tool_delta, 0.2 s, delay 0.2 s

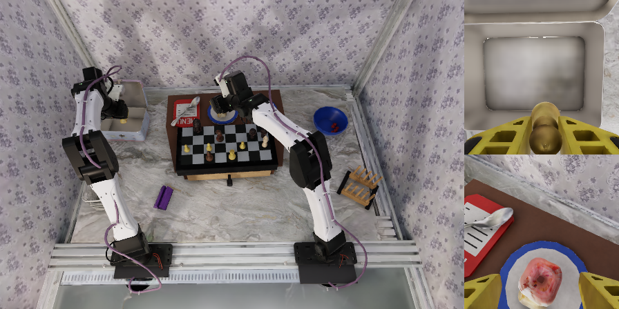R -45 783 697, -43 61 66, 84 0 55, 55. L -443 836 666, 1 93 37, 100 1 -4, 17. Camera 974, -1 86 50, 100 1 0

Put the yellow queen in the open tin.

R497500501500497500501 L498501504499499500483
